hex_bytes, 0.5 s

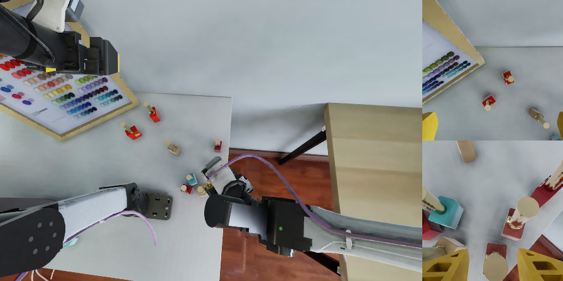R -13 534 64, -45 72 54, 77 0 63, 35. L -268 304 273, 4 90 44, 100 1 -9, 93. Camera 606, -5 95 31, 100 6 0

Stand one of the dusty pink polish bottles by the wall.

8648047958087FA7FEFFF800800800800800800000
